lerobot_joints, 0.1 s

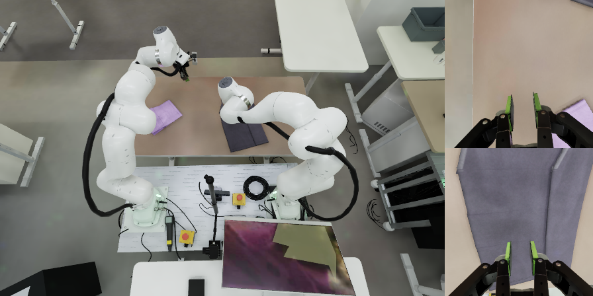R joints 7 4 31 -125 -15 122 38, 428 -127 75, 4 -21 -98, 20 -96 22, 30. L joints -21 29 7 -80 -17 114 74, 689 173 149, 4 -21 -98, -98 -18 -1, 31. Camera -240 -25 1150, 41 -1 -91, -3 -100 0
{"right_j1.pos": 7.3, "right_j2.pos": 4.1, "right_j3.pos": 30.7, "right_j4.pos": -125.0, "right_j5.pos": -14.6, "right_j6.pos": 122.2, "right_j7.pos": 37.8, "right_grip.pos": 35, "left_j1.pos": -20.5, "left_j2.pos": 28.8, "left_j3.pos": 6.9, "left_j4.pos": -80.2, "left_j5.pos": -16.5, "left_j6.pos": 114.0, "left_j7.pos": 73.6, "left_grip.pos": 36}

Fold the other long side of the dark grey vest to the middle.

{"right_j1.pos": 7.9, "right_j2.pos": 4.2, "right_j3.pos": 31.3, "right_j4.pos": -125.0, "right_j5.pos": -10.6, "right_j6.pos": 124.7, "right_j7.pos": 36.4, "right_grip.pos": 35, "left_j1.pos": -20.5, "left_j2.pos": 28.8, "left_j3.pos": 6.9, "left_j4.pos": -80.2, "left_j5.pos": -16.5, "left_j6.pos": 114.0, "left_j7.pos": 73.6, "left_grip.pos": 35}
